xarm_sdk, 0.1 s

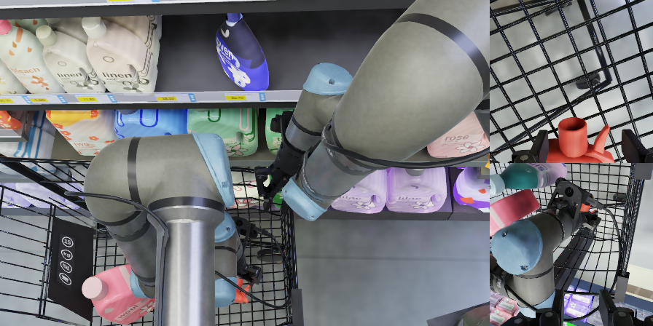R 381 -56 -260, -33 45 -83, -26 -89 -38, 35. L 347 74 -627, -16 -2 -99, -58 -81 11, 68. Camera 4 -7 860, 40 -1 -92, -27 -96 -10
right.set_servo_cartesian([381.1, -56.3, -259.9, -155.5, 24.1, -5.8])
right.set_gripper_position(341)
left.set_servo_cartesian([347.2, 73.6, -627.0, 173.5, 6.7, -36.6])
left.set_gripper_position(661)

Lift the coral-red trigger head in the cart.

right.set_servo_cartesian([381.0, -56.5, -259.9, -155.5, 24.1, -5.8])
right.set_gripper_position(344)
left.set_servo_cartesian([343.7, 72.9, -647.7, 173.5, 6.7, -36.6])
left.set_gripper_position(659)
